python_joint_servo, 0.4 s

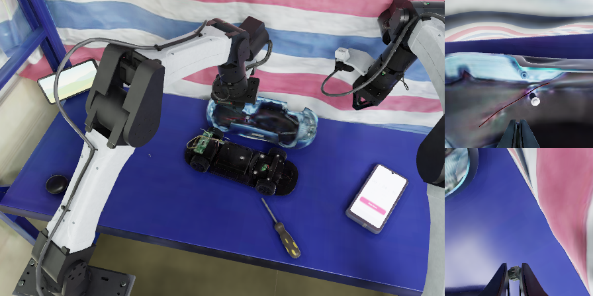R joints 11 139 139 -82 -8 -48, 485 -191 121, 11 16 -98, 86 -51 1, 11. L joints -26 136 119 -59 1 -24, 467 81 60, 21 -11 -97, -5 -99 11, 4. Camera -121 9 698, 58 11 -81, 20 -98 1
right.servo_j([0.199, 2.427, 2.431, -1.432, -0.138, -0.833])
right.gripper.move(0.011)
left.servo_j([-0.451, 2.376, 2.082, -1.034, 0.010, -0.414])
left.gripper.move(0.004)

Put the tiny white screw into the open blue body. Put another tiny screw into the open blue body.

right.servo_j([0.325, 2.401, 2.383, -1.366, -0.119, -0.374])
right.gripper.move(0.000)
left.servo_j([-0.468, 2.393, 2.115, -1.105, 0.002, -0.428])
left.gripper.move(0.016)
